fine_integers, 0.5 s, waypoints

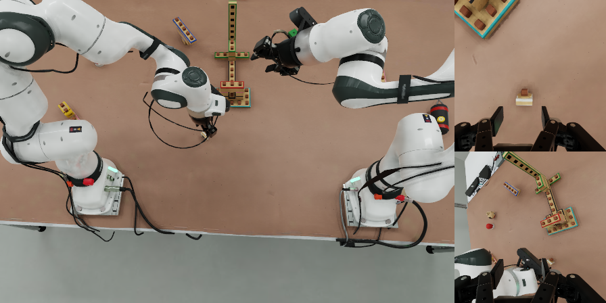R 257 -73 405, 32 56 -77, -21 -75 -63, 60. L 184 119 79, 0 1 -100, -70 -71 -1, 60. Camera -307 -3 1138, 36 2 -93, 5 -100 -1
25732,-7317,40510,-24408,3998,-3110,5967,18383,11902,7889,-28989,11931,-28,5960

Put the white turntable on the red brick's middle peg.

25726,-7291,40511,-24396,3978,-3102,5965,18314,12110,4735,-29113,11885,98,5902
